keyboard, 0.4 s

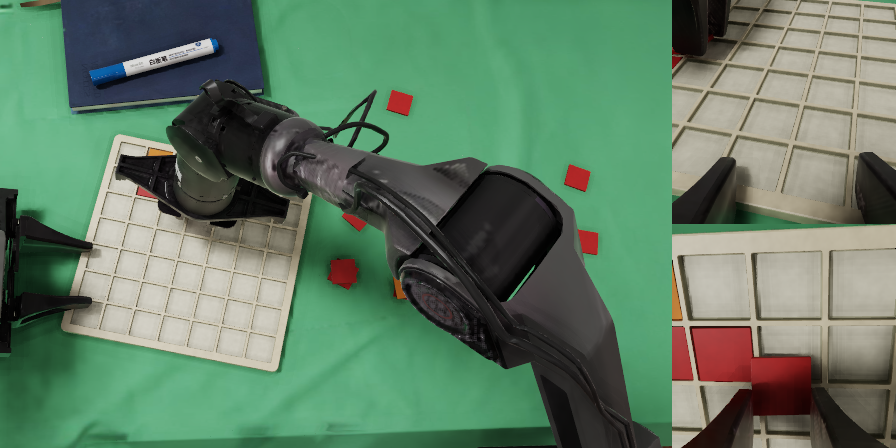R -46 841 288, -11 99 3, 97 11 -20, 24. L -161 849 219, 94 35 7, 8 -1 -100, 50. Camera 865, 11 94 31, 99 -11 0

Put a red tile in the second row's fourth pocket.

R> d14 f1 w4 l1 x7
